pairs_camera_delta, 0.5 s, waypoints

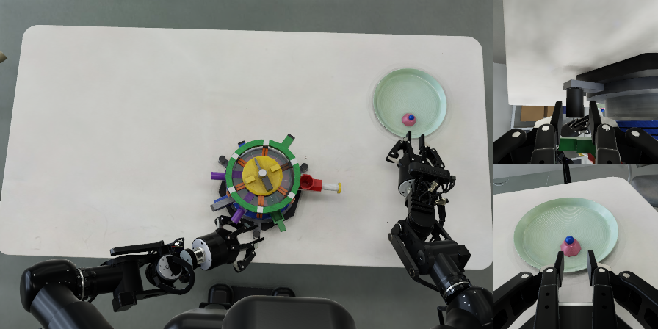R 414 -65 1344, 19 -75 63, 97 25 0, 30. L 22 166 1304, 75 -19 64, -39 -90 19, 30. Camera 1358, 0 -21 -98

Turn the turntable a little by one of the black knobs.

R: position x=-3 y=-19 z=+9 rotation rx=+1.1 ry=+2.1 rz=-0.3 grip=-1 | L: position x=+0 y=+0 z=+0 rotation rx=-0.1 ry=+0.1 rz=+0.0 grip=+1
